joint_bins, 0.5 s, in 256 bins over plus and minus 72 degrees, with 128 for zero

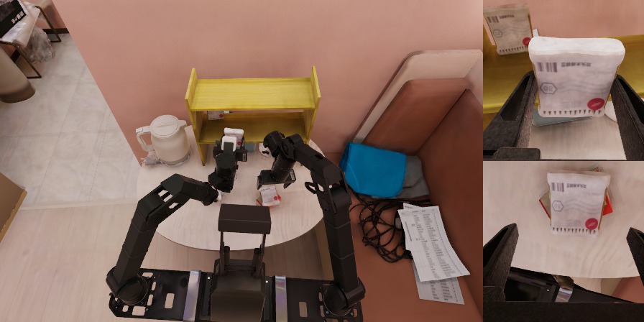R joints 30 121 -102 60 7 17, 332 -120 108, 2 18 -98, 20 -96 -17, 94. L joints -45 122 -64 -57 41 -2, 458 22 221, 99 -8 -6, -8 -100 -3, 63. Camera -182 -47 1010, 57 4 -82, 4 -100 -2

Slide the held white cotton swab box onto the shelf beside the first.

129 131 123 133 125 128 241 126 135 122 121 140 129 55
